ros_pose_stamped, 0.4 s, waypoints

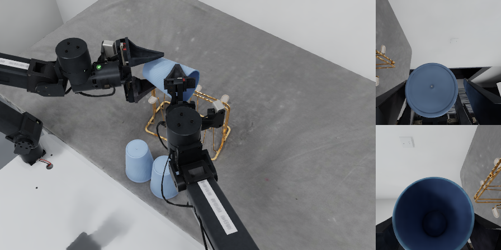R 253 -20 299, 75 66 0, -1 0 -100, 76. L 253 30 305, 74 -67 -1, -1 -2 100, 78. Camera -170 -358 896, 47 34 -82, 60 -80 1
right_pose: {position: {x: 0.2527, y: -0.0195, z: 0.2995}, orientation: {x: -0.644, y: 0.295, z: -0.288, w: 0.644}}
right_gripper: {position: 0.0756}
left_pose: {position: {x: 0.2529, y: 0.0297, z: 0.3054}, orientation: {x: 0.652, y: 0.279, z: 0.292, w: 0.641}}
left_gripper: {position: 0.0785}

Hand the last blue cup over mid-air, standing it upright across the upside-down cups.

right_pose: {position: {x: 0.2522, y: -0.0193, z: 0.2998}, orientation: {x: -0.644, y: 0.294, z: -0.287, w: 0.646}}
right_gripper: {position: 0.0342}
left_pose: {position: {x: 0.2425, y: 0.0751, z: 0.3049}, orientation: {x: 0.656, y: 0.282, z: 0.293, w: 0.636}}
left_gripper: {position: 0.0799}
